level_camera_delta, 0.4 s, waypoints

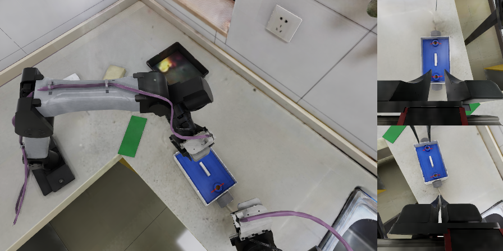R 127 542 -23, -17 64 75, 94 -12 31, 2. L 20 579 149, 43 63 -64, -84 1 -54, 35. Camera 725, 0 92 38, 100 0 0

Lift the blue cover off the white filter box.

R500500500500500500498 L513511494500499502501
